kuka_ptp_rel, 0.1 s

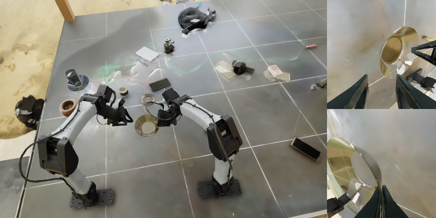R joints 30 107 83 -48 -30 35, 320 -35 217, -1 56 -83, -2 -83 -56, 3. L joints -16 101 86 -64 33 -20, 324 124 265, 0 -57 -82, 1 -82 57, 41. Camera -121 -50 1047, 54 -2 -84, -7 -100 -2

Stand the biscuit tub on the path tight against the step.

R: PTP_REL {A1 0.00, A2 0.00, A3 0.00, A4 0.00, A5 0.00, A6 -0.06}
R: GRIP(0.0)
L: PTP_REL {A1 -1.20, A2 0.40, A3 -1.99, A4 3.00, A5 -0.19, A6 -1.36}
L: GRIP(40.2)
